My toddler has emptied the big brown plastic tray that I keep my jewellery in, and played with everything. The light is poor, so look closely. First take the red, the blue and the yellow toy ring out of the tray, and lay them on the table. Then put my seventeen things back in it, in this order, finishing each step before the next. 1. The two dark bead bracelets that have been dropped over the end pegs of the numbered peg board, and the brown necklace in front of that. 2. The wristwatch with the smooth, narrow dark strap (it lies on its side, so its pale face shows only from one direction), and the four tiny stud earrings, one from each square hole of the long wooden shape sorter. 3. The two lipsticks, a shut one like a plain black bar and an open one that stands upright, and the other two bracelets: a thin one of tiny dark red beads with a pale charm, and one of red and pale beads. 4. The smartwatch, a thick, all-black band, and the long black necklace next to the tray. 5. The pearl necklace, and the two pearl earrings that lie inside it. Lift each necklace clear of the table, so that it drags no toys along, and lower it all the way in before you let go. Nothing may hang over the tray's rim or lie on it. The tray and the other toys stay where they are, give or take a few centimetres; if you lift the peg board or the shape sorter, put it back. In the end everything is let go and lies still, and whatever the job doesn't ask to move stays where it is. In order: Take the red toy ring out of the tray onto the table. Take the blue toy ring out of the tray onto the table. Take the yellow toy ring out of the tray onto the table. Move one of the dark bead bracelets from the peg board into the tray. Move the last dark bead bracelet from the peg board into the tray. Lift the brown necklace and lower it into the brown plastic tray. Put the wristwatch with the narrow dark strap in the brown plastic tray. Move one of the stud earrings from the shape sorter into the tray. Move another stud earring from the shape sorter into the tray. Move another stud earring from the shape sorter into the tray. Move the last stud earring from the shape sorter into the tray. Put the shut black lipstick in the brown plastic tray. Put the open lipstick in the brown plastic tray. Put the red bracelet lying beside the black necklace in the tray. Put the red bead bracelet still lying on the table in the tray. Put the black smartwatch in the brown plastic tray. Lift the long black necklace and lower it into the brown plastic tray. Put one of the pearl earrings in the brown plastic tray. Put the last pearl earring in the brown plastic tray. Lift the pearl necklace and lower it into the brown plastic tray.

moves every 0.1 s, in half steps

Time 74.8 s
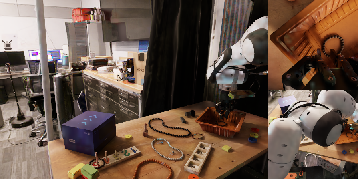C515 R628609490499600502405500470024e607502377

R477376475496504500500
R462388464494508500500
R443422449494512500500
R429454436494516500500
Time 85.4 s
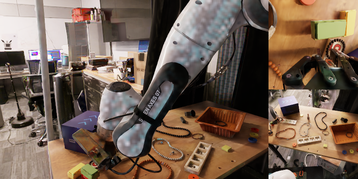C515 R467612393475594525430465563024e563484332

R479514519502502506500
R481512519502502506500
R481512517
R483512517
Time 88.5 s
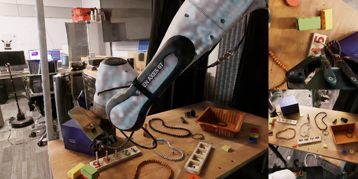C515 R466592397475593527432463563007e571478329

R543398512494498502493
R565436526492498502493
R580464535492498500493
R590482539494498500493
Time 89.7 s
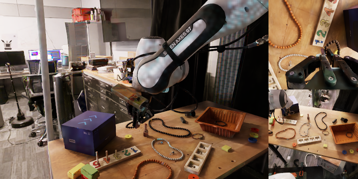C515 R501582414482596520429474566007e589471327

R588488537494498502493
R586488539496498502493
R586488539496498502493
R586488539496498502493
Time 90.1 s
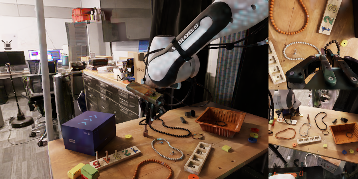C515 R515582421485597517429477566007e593470327

R586488539496500502493
R586488541496500502493
R584488541496500502493
R584488541496498502493
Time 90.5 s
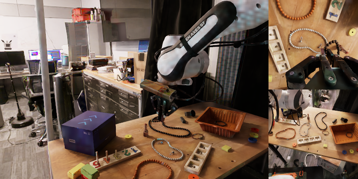C515 R528582427487598514428481567007e596469328

R584488543496498502493
R582488545496498502493
R582486547496498502493
R579486551498498502493
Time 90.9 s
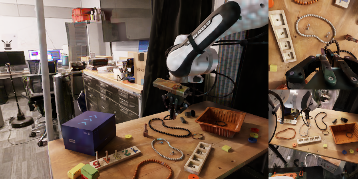C515 R542583432490599511428485567007e599469329

R577484552498500502493
R577486554498500500493
R577486556498500500493
R577490558498498500493
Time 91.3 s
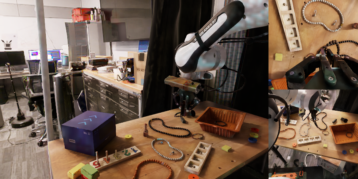C515 R555581438492599509427488568007e600469330

R579492563498498500493
R579496564496500500493
R578496566496500498493
R578496568
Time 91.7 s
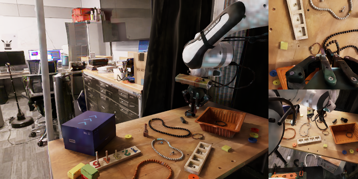C515 R569581444494600506427491568007e601470333

R578498570498498498493
R578498568
R578498568498498498493
R580498571498500498493
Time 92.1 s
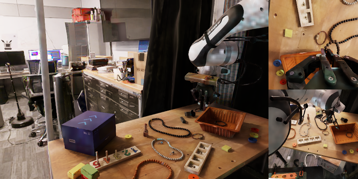C515 R582581450496600504427495568007e600472337

R580498571498500498493
R580498573498500498493
R582498571498498498493
R580506571498498498493
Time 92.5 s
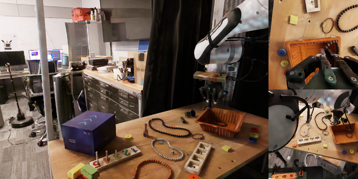C515 R595581457499600501427498569007e599474343

R580512571498498498493
R570534566
R563554564498498498493
R541576552
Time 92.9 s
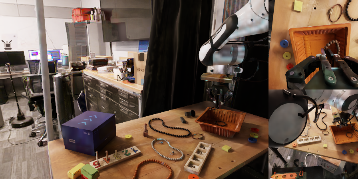C515 R606585462501600499427502568007e598478350

R526590544
R510600539
R502596536506498502493
R500572534508498504493
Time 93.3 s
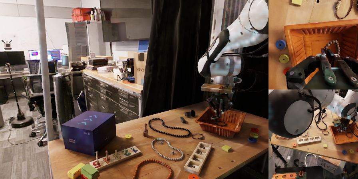C515 R608599464502600496427504568007e595483357

R500562530508500504493
R502552528510500505493
R502546528510500505493
R501542526510500505493
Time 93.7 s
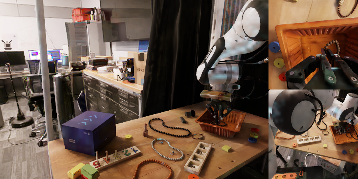C515 R608606465503600496427504568007e594486361

R501532522508498504493
R501528520508498504493
R501524520508500506493
R501524522510500507493
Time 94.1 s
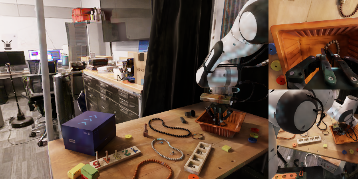C515 R608610465503600496427505568007e593488362

R501524522510500507493
R501526520508500504493
R501528518508500504493
R501522520508500504493
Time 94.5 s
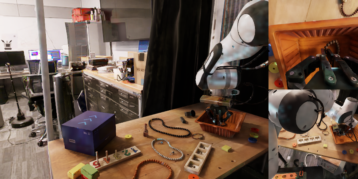C515 R608613465502600496427504568007e593489364

R501516520508500504493
R501510520508498504493
R501506520510498505518
R501506520510500505518
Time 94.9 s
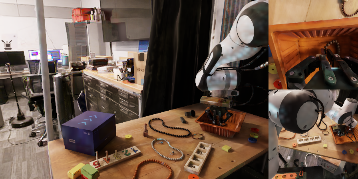C515 R608613465502600497427504568012e593489364

R501506520510500505517
R501506514506500504508
R502506508
R500504504
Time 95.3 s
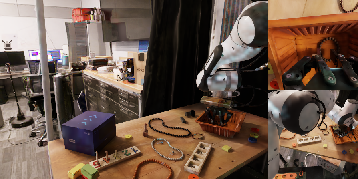C515 R608614467501600499427501568024e594489365

hold
hold
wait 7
R500472500
R500448500
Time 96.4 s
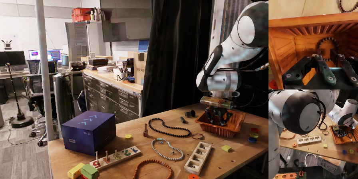C515 R608614468500600500427500568024e594489364

R494414494
R491390483
R474392460498498498508
R461404442496496498508
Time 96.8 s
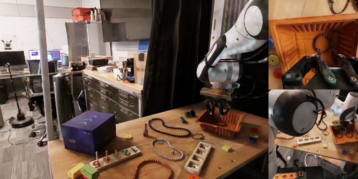C515 R606601468499600502426498567029e595485359

R446436423496496498506
R439464406494494498500
R437484400496494496500
R440492398496494496500
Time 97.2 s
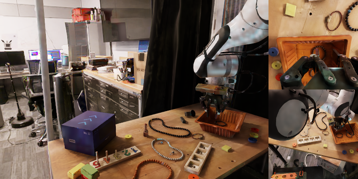C515 R596596459499600500423499564032e595479351

R441492403
R441492407500496498500
R441490409502496498500
R439490408502494498500
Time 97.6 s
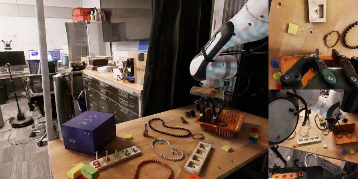C515 R586596447500600499421500561032e596474343

R439490408502494498500
R439490410502494498500
R439490412502494498500
R439490412502494500500
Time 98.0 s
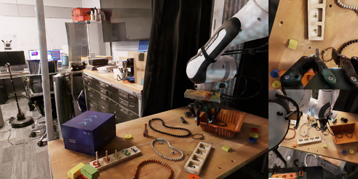C515 R575596436500600498418501557032e599471336

R439490414
R441490415504496498500
R441490417504494498500
R441492417504494498500
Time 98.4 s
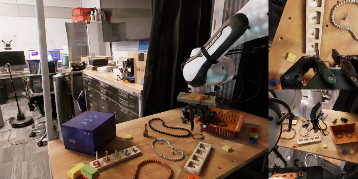C515 R565596425500600498416501554032e601469330

R441492417504494500500
R442492419504494498500
R442492419
R442492421502496498500
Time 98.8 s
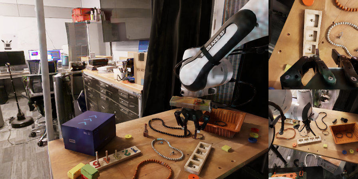C515 R555596414500600499414501550032e603468325

R442492421502496498500
R444494423504494498500
R444494423504494498500
R444494425504494498500
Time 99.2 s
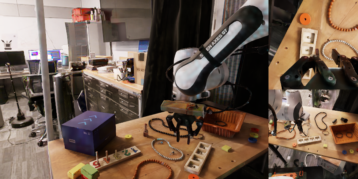C515 R544596403500600498412501547032e603467322

R444494425504494500500
R444496427504494500500
R450508431
R457518442504496498500
